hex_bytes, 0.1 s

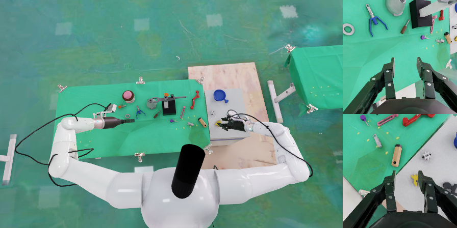R 345 1241 337, -45 83 34, 71 9 70, 43. L -270 1197 330, 54 80 28, 84 -54 -7, 43. Camera 1415, 0 95 30, 100 0 0

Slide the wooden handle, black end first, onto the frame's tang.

8017F783480D7CC71C910800800800800800800901
